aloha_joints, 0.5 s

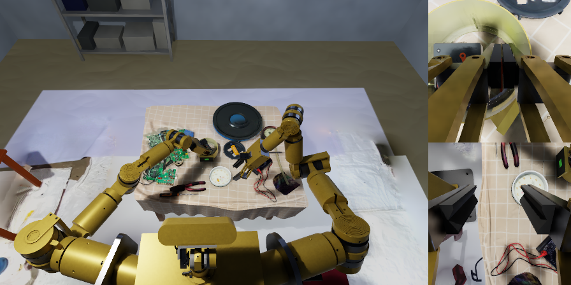R joints -30 76 82 -102 62 138 -22, 375 -149 271, 3 40 -91, 100 -7 0, 50. L joints 10 103 22 -12 -120 45 22, 631 -43 49, 31 -48 -82, -83 -56 2, 2. Camera -143 -17 1248, 57 -3 -82, -2 -100 2
[0.167, 1.795, 0.388, -0.217, -2.100, 0.782, 0.389, 0.02, -0.520, 1.323, 1.431, -1.781, 1.086, 2.410, -0.380, 0.55]

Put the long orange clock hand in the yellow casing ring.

[0.173, 1.784, 0.394, -0.229, -2.111, 0.767, 0.406, 0.00, -0.520, 1.323, 1.431, -1.781, 1.086, 2.410, -0.380, 0.56]
